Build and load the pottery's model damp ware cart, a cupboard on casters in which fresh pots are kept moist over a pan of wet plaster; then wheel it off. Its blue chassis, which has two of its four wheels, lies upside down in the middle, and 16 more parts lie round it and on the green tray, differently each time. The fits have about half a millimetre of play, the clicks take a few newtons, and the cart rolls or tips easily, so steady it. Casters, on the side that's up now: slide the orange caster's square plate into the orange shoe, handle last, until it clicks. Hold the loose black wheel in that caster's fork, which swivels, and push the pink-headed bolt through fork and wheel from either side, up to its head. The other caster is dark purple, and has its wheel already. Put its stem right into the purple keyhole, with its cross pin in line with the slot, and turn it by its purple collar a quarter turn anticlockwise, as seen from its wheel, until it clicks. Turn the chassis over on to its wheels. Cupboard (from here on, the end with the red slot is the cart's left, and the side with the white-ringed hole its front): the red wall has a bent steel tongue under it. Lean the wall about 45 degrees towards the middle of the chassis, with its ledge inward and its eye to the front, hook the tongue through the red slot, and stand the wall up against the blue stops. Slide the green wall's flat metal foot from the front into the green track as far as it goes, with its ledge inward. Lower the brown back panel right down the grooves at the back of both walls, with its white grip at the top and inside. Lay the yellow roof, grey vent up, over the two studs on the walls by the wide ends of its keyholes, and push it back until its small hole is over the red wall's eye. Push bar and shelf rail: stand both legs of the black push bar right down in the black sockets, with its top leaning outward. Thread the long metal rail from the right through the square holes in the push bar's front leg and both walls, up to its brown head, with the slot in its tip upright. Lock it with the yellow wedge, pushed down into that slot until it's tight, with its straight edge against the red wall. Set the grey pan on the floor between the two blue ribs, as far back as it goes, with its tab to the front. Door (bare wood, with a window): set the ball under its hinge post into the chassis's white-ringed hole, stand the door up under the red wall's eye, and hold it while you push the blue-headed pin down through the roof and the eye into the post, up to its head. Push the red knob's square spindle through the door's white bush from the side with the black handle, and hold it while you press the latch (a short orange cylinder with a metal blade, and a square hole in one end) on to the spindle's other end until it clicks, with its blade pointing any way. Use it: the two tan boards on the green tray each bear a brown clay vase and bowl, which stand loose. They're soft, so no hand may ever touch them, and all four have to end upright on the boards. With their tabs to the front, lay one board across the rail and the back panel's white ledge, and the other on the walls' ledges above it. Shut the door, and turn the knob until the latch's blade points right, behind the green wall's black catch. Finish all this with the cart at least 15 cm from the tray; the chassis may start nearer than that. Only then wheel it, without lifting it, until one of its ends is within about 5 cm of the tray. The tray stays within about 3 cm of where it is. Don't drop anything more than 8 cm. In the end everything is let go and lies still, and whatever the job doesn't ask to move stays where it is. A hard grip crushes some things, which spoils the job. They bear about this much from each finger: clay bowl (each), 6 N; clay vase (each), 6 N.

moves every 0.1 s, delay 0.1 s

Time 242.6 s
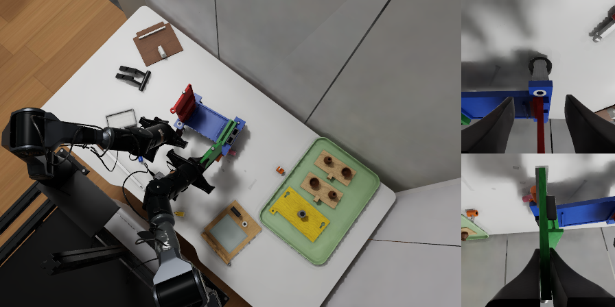C578 R479755299546570555425497566008 L452774331525587543414500552052

R496503502500493496493
R496503502500493496493
R499502504500495497493
R503502506500497497493
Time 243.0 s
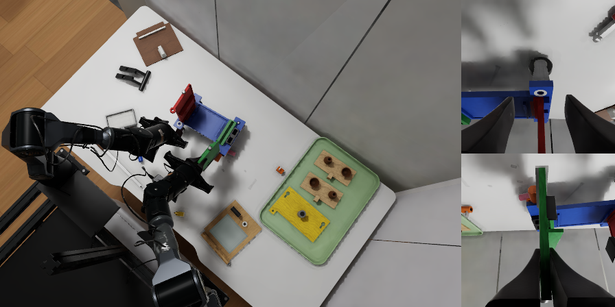C578 R478756300545569557422499562008 L452774331525587543414500552052

R506502507500498497493
R506502507500498498493
R505502505
R504502503
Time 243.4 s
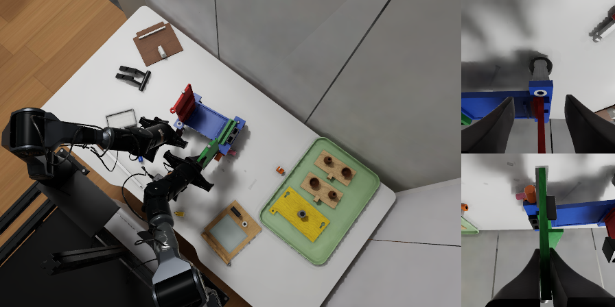C578 R478756301544568559421499561008 L452774331525587543414500552052

R504502502
R504502502
R503502502
R503502502
R504502502
R503502502
R503502502
R503502502
R503502502
R503502502
